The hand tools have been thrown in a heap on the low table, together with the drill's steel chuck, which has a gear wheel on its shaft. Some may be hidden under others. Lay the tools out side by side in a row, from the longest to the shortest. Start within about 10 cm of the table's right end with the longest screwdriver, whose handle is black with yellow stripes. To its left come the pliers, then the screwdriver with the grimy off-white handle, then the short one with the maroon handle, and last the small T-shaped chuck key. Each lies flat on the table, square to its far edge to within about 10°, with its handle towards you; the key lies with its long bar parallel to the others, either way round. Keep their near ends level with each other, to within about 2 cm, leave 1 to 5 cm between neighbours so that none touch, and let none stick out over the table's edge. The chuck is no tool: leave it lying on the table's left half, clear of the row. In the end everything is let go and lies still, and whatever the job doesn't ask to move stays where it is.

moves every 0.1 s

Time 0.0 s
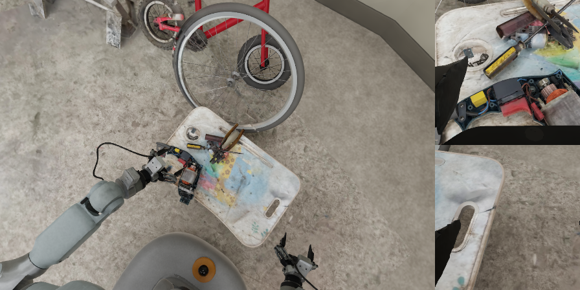C577 R577736219538558572589499454093e560694074 L465734294563559551562502422093e353690192

L512502504498499503460
L523504507496498506460
L543503512492496514460e507460619
L554506515487493523464e532426670
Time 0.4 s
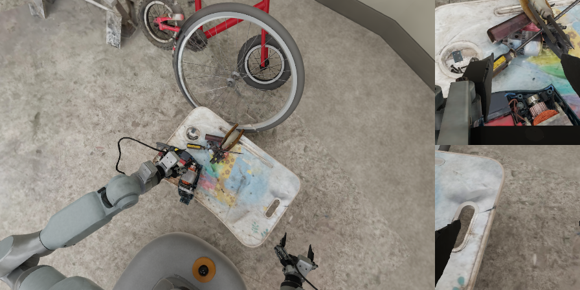C577 R577736219538558572589499454092e560694074 L479735296557567548565500424048e357689215

L555512520484492533476e577415684
L550519527480488543487e622407678
L545521538478486553500e661377672
L544519550478485563500e705334659
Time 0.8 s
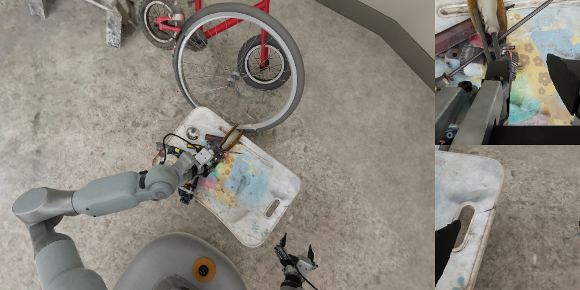C577 R577736219538558572589499454092e560694074 L505741290552580531565487425030e377682249

L530509559484488564500e702320632
L513495575494490563500e695306601
L485477593505489556500e658315570
L464463607513487547500e616338541
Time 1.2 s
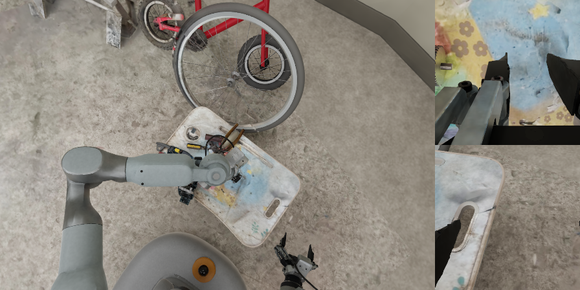C577 R577736219538558572589499454092e560694074 L521753283522597510564494423030e413663274

L457454608517486534500e575373517
L467458585515489519500e538420502
L487480538508496505500
L495505499
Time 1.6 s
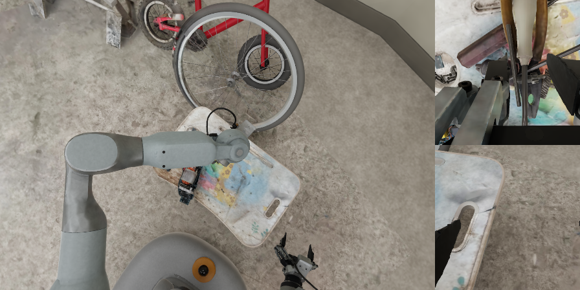C577 R577736219538558572589499454092e560694074 L512741308497597526570520432030e430635277

L500502497
hold
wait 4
L500510502500500500495
L500519504500500500495
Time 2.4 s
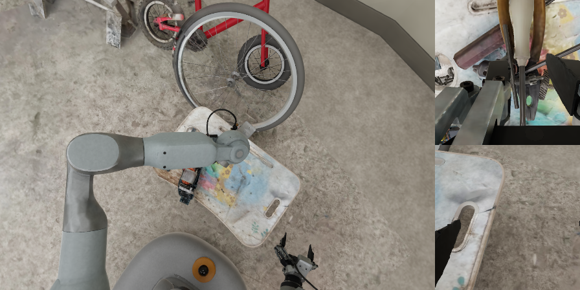C577 R577736219538558572589499454092e560694074 L512744308498597526570520431028e431636277

L499530506
L499535509
L498529507e512505500
L498519506e512497499
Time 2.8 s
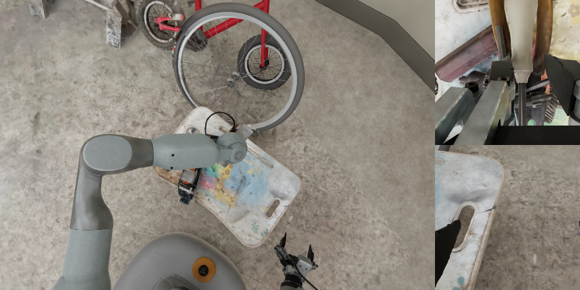C577 R577736219538558572589499454092e560694074 L512757309497597525570520431026e434641277

L500510507
L500509506
L500506503
L500502501e504494499
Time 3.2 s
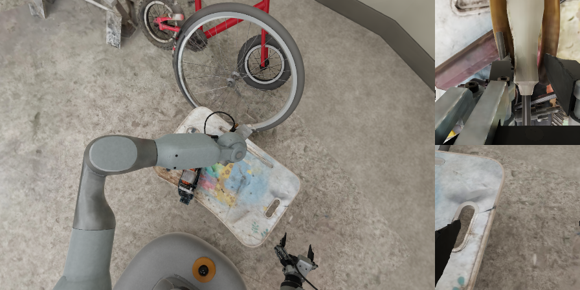C577 R577736219538558572589499454092e560694074 L512760311497597526570520431026e436641277

Le504493499
L501498501
hold
L500498501
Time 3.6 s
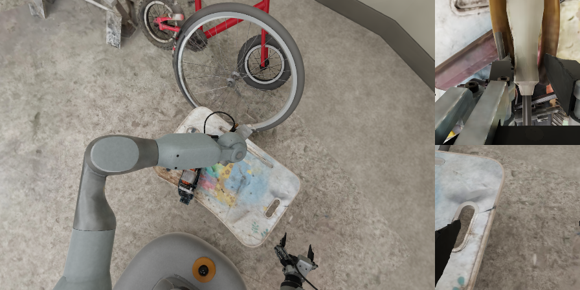C577 R577736219538558572589499454092e560694074 L512760311497597526570520431026e437640277

hold
hold
hold
hold
L500500500500500500474
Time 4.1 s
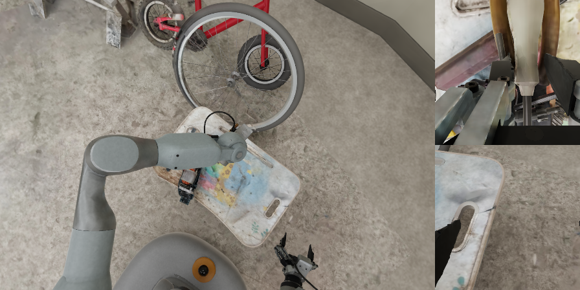C577 R577736219538558572589499454092e560694074 L512759311497597526570520431025e437640277

L500500500500500500474
L500500500500500500478
L500500500500500500478e507488498
L500492500500500500478e507482498
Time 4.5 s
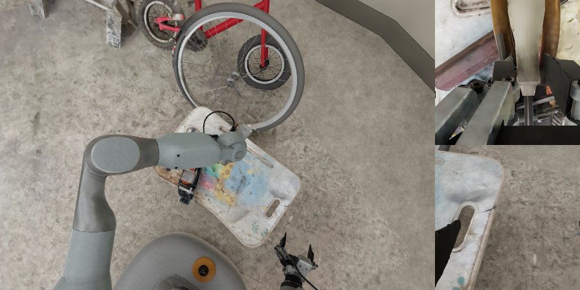C577 R577736219538558572589499454092e560694074 L512759311498597526570520432023e438638277

L500485500
L501472501
L500464500
L501457502
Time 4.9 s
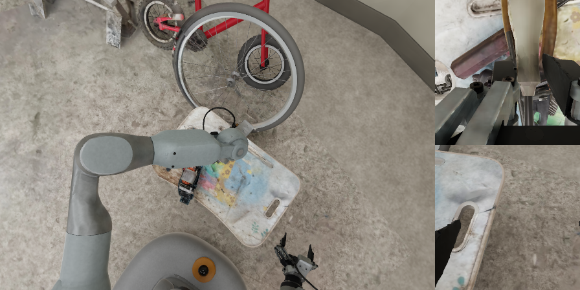C577 R577736219538558572589499454092e560694074 L511748311497597525570520432023e437630276

L502456500
L502465501
L502473501
L500486500e504481494
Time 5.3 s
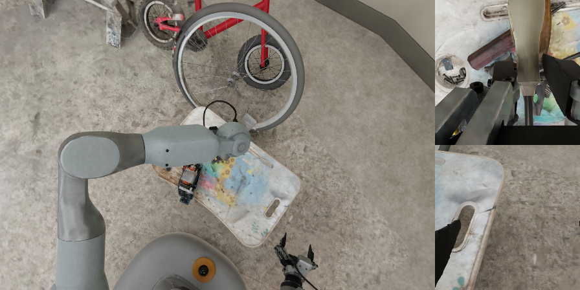C577 R577736219538558572589499454092e560694074 L512735311498597525570520432023e435622274

L500494501
hold
hold
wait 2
L503502489499507499490
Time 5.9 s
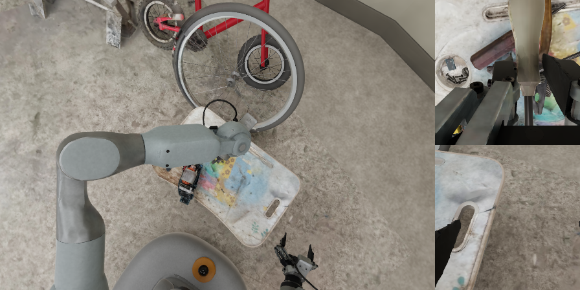C577 R577736219538558572589499454092e560694074 L512734310498597526569520430023e435618273

L505504479499513499490
L504505475499522499490
L504505476498529498490
L500504479498531499490e503472488
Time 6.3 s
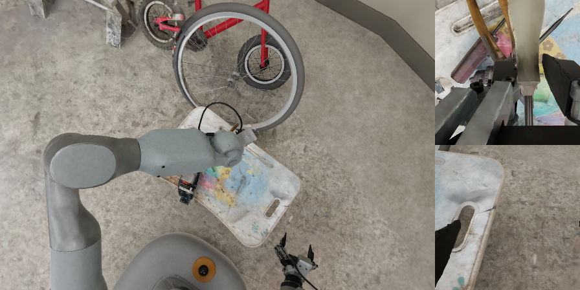C577 R577736219538558572589499454092e560694074 L515736301510597522541516410023e435610270

L500504480498531500490e496486494
L501505479497531500490
L502504479497530499490
L502504481497530499490e505490495
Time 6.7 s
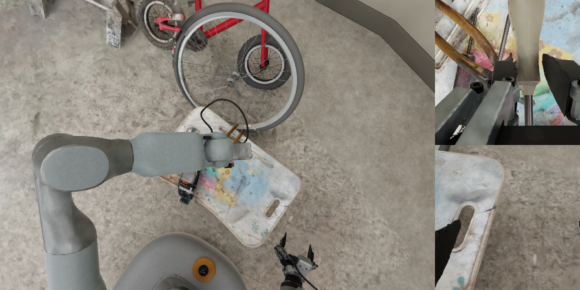C577 R577736219538558572589499454092e560694074 L517738292520597511496512401023e434607269

L503504480496531500490e514487492
L502504483497531501490
L503503485498530500490
L503503484498530500490
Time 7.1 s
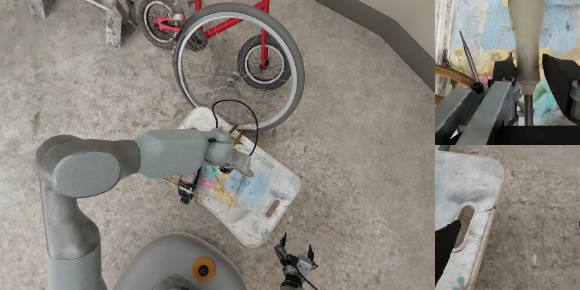C577 R577736219538558572589499454092e560694074 L518739285521598498457508410023e439604267

L503504483497530501490
L503505483497530502490
L504505484498530502490
L505505484498531502490e514514504
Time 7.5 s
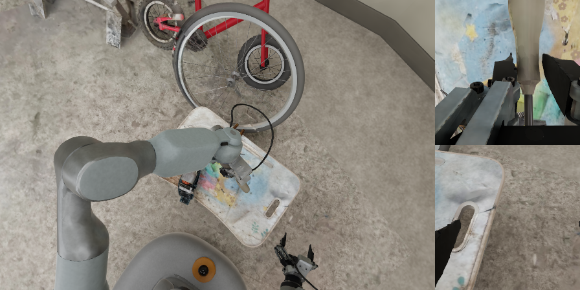C577 R577736219538558572589499454092e560694074 L519741275513598484417502444023e447606266

L505505483498531502490e512517506
L508504482498530501490
L507504482498530502490
L506504482499531503490
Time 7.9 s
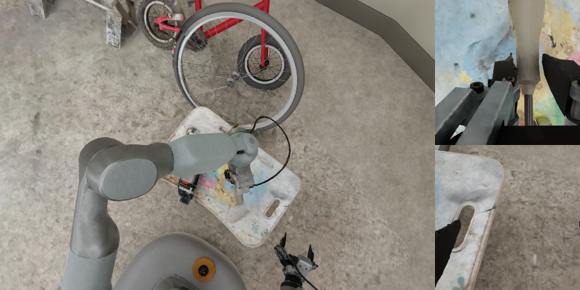C577 R577736219538558572589499454092e560694074 L521743267501597477401498487023e454611266

L506505483499531503490e515520504
L507507482499531503490e512525506
L508509482499530502490
L507511483500531502490
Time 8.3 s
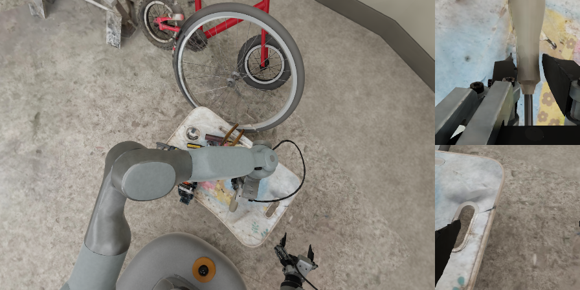C577 R577736219538558572589499454092e560694074 L522745261487597479404493528023e461617266

L506514485500531503490e515529503
L504525489500526503490e509542508
L505534489499521501490
L503533495499512501490
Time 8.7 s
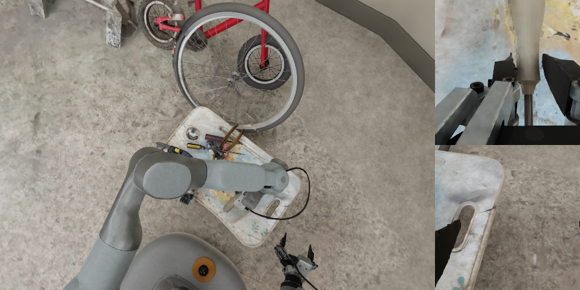C577 R577736219538558572589499454092e560694074 L523754257476596488423489563023e468630267

L503530497e498539506
L502524504e490538509
L502520501
L504516501
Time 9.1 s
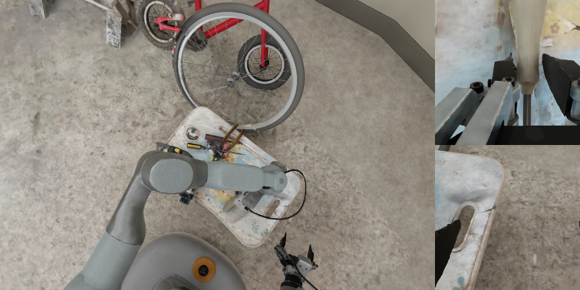C577 R577736219538558572589499454092e560694074 L524765256475596488425489566023e468643268

L503518501
L501512500e496518502
L500506500e494513503
L499503499
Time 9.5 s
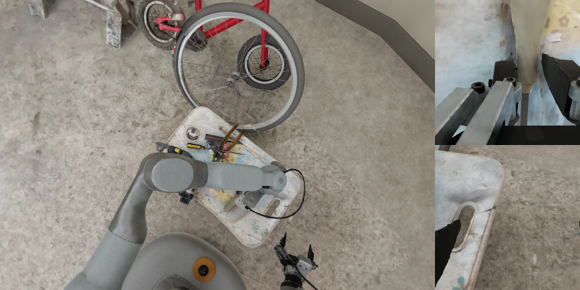C577 R577736219538558572589499454092e560694074 L525768257476596488425489566022e468647268

L499503499
L499503499
L499503499
L499503499
L499502499
L499502499500499500514
L499502499500499500512
L499502499500499500510
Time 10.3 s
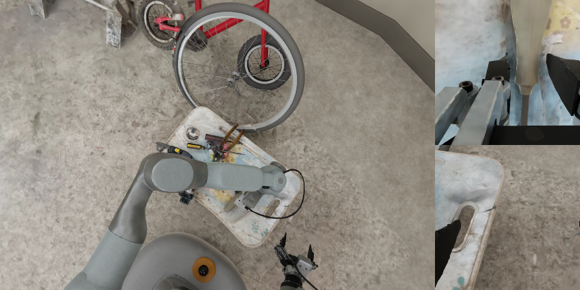C577 R577736219538558572589499454092e560694074 L525768257476596488425489565030e467648269

hold
L500490500e492500504
L499479500e489494505
L501460500502500498500
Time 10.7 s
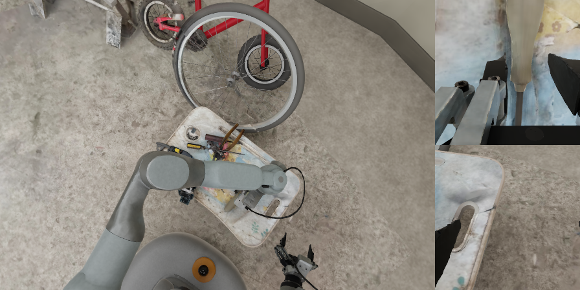C577 R577736219538558572589499454092e560694074 L524763257476596488425489565033e464646270

L501446502504500497500
L497447510507500496500
L490456518508500496500
L479473532509500496500
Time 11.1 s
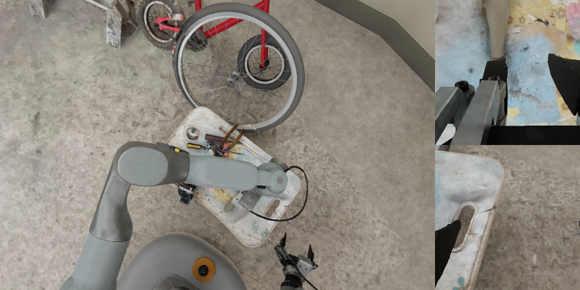C577 R577736219538558572589499454092e560694074 L522745261480598496424487563033e457633272

L474484544510500495500
L468496551511499495500e458484506
L467500553511499495500e458489504
L467502551510499495500
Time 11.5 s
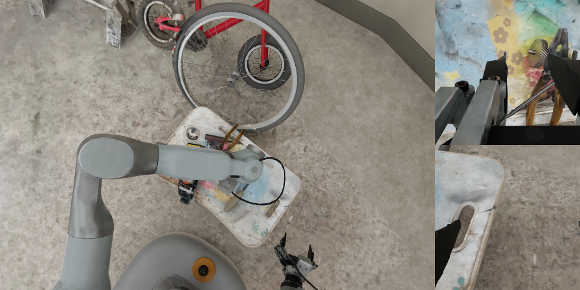C577 R577736219538558572589499454092e560694074 L510742285489598513422483560033e439627275

L469502548509498495500
L477501534506498497500
L484500523
L494500511
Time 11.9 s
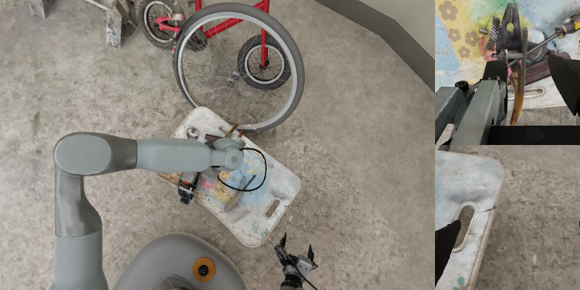C577 R577736219538558572589499454092e560694074 L502742297492598520421482558033e428628276

L498499506
hold
hold
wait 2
L499512503500499500483
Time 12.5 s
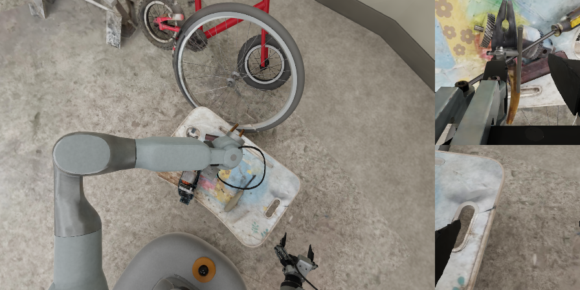C577 R577736219538558572589499454092e560694074 L501743299492598520420482557031e428628276

L498526505500498500483
L495533505500497501488
L495531504
L497523504
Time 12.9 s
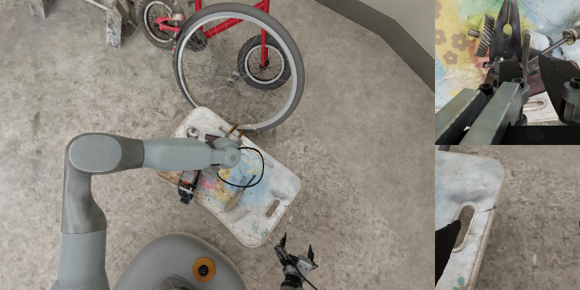C577 R577736219538558572589499454092e560694074 L500754300492598520419482556017e431634277

L497517502
L499509502
L499504500
hold
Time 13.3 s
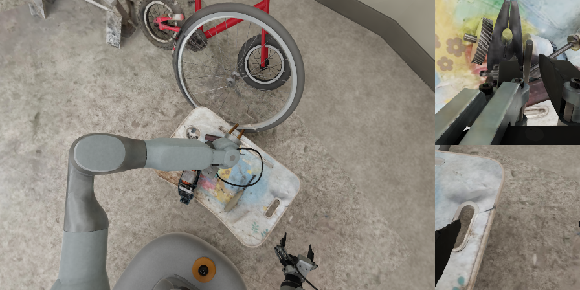C577 R577736219538558572589499454092e560694074 L500757301491598520419482555017e431636277

hold
L499501500500500500483
L499501500500500500483
L499501500500500500490
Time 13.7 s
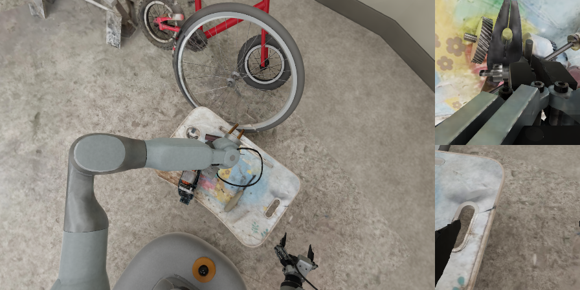C577 R577736219538558572589499454092e560694074 L500757301491598520419481555005e431635277

hold
L499493500
L499485500
L500470500
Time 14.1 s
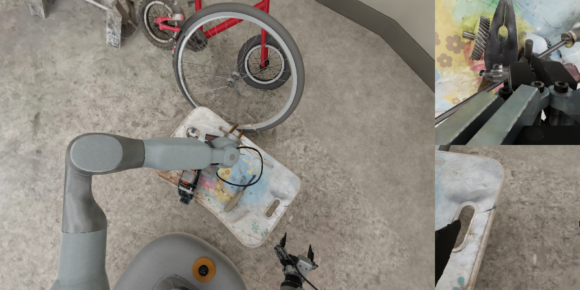C577 R577736219538558572589499454092e560694074 L499753301491598520419481555005e430633277

L501460500
L502463500
L501471500
L500486499
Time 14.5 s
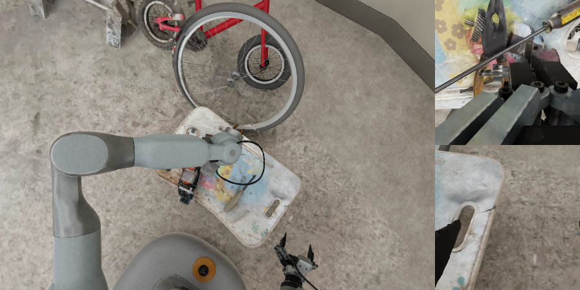C577 R577736219538558572589499454092e560694074 L500741301491598520419481555005e427627276

L501494500
hold
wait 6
L497504489500500499496
L494509477500501497496
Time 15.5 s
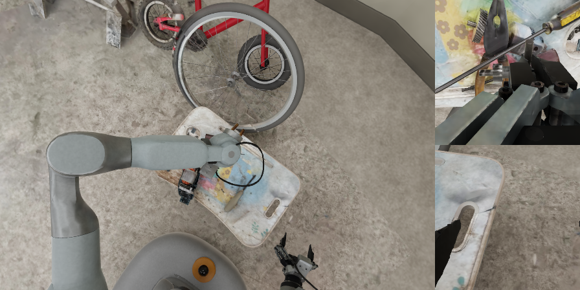C577 R577736219538558572589499454092e560694074 L499740299493598520418482555005e424627276

L489517457499504493496
L486522443499506490496
L482527432498507490496
L483529428497508490496
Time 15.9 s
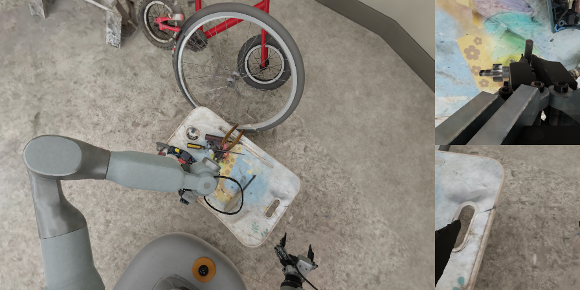C577 R577736219538558572589499454092e560694074 L494748279508597521421494561005e411632275

L485535439497506491496e470531497
L487541451497505493496e480534498
L492540470498503497496
L496536485
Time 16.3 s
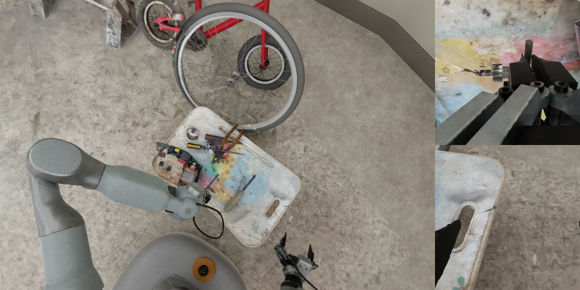C577 R577736219538558572589499454092e560694074 L490763263517597518424502565005e404642274

L500526496
L498518500
L499509501e499508500
L499505500e498505499
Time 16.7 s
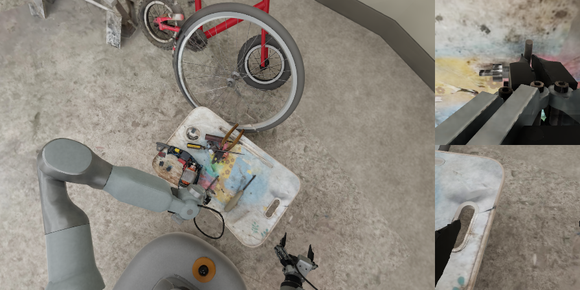C577 R577736219538558572589499454092e560694074 L490769262517597518424502565005e407646275

hold
hold
hold
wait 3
L499501500499499500534
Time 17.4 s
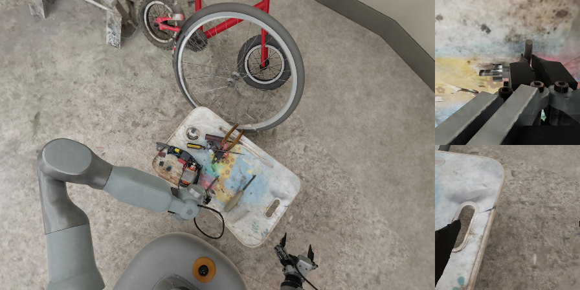C577 R577736219538558572589499454092e560694074 L490769262517597517424502565007e407646275

L499501500499499500534
L500501500500500500528
L501500500500500500510
L501490500
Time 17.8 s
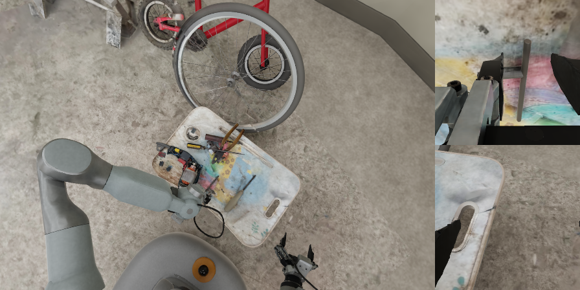C577 R577736219538558572589499454092e560694074 L489769262517597517424502565037e406645275

L501479500
L502464500499494500500
L501456499497488502500
L503458502494481503500
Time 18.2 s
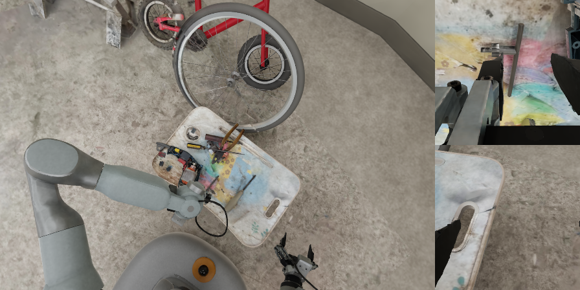C577 R577736219538558572589499454092e560694074 L488757262512598516418501557037e404641274

L502464506492475503500e499494499
L500470515492472503500e495498498
L498474520491472503500
L494481526491472502500
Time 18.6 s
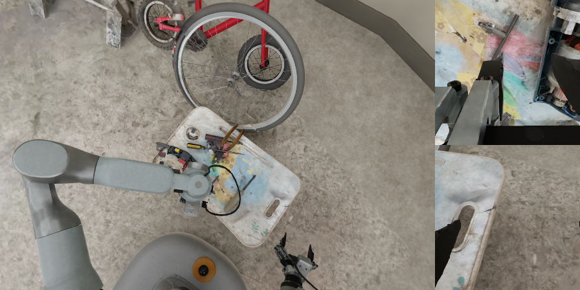C577 R577736219538558572589499454092e560694074 L487744266502600503402501518037e401639273

L493487531491471500500
L490494533490470499500
L490498534490471499500
L488501532490471498500
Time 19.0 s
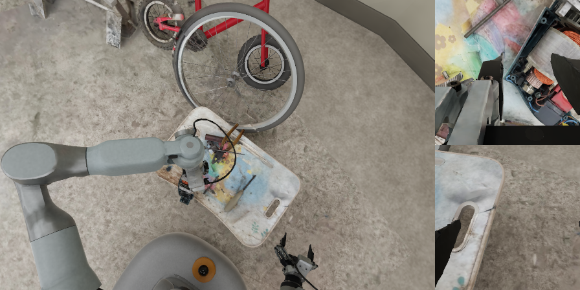C577 R577736219538558572589499454092e560694074 L483742277504599488403502476037e396640271

L489502532491471497500
L489503532491470496500
L490502532491470495500
L489502533492471494500
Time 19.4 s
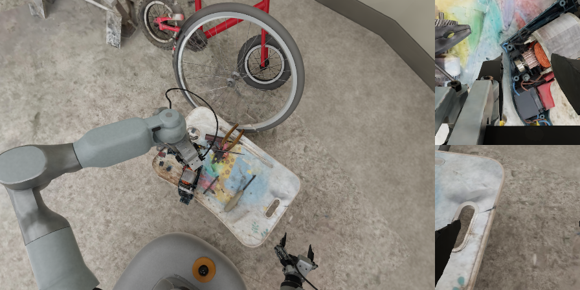C577 R577736219538558572589499454092e560694074 L479742289518596479421501438037e389643268

L489502532493471493500
L488503531493471492500
L488503531494471491500
L488503533495472491500
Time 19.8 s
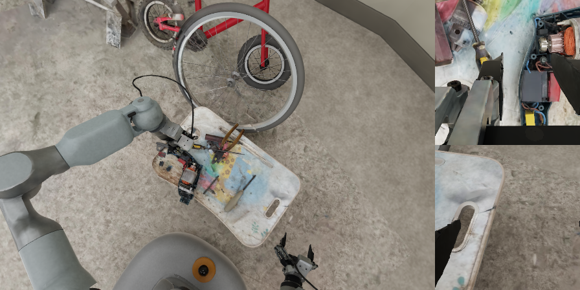C577 R577736219538558572589499454092e560694074 L476743302538590481453501412037e380646263

L487502533496472491500
L488502529498481494500
L489502524499491498500
L497500514499497499500
